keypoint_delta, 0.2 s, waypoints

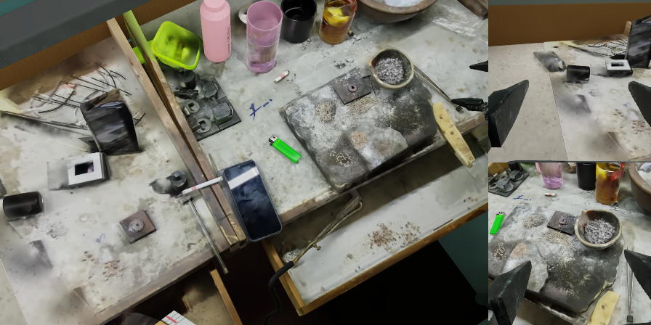R 411 852 521, -67 61 42, 54 0 84, 87. L -392 835 60, -27 27 93, 96 -2 28, 88. Camera 1046, 0 92 39, 100 0 0

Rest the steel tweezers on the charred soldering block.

R503522513512509512509511490
